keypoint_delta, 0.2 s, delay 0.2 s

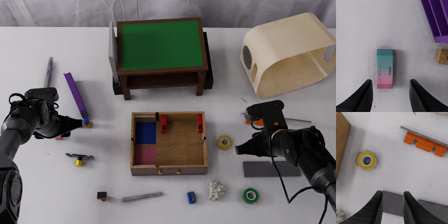R 225 835 341, -10 91 40, 97 1 23, 22. L -300 930 410, -1 97 23, 100 -1 7, 39. Camera 972, 0 89 45, 100 0 0

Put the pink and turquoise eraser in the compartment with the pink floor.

R500500500496500499505500501 L495497503501499507492498506
